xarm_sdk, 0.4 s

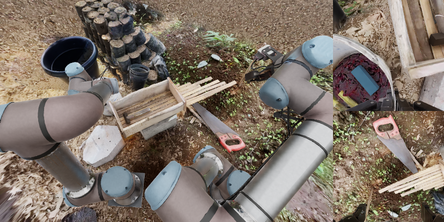R 374 -314 502, 48 -1 -88, -1 100 -2, 87. L 463 450 151, 4 -16 -99, -96 -27 0, 5. Camera -131 47 1064, 52 2 -85, 4 -100 0
right.set_servo_cartesian([374.4, -313.6, 502.3, -178.6, 28.5, -178.5])
right.set_gripper_position(848)
left.set_servo_cartesian([463.4, 449.7, 151.0, 179.8, -9.3, -74.3])
left.set_gripper_position(51)

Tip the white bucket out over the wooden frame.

left.set_servo_cartesian([463.2, 452.2, 171.2, 179.9, -8.8, -74.3])
left.set_gripper_position(4)
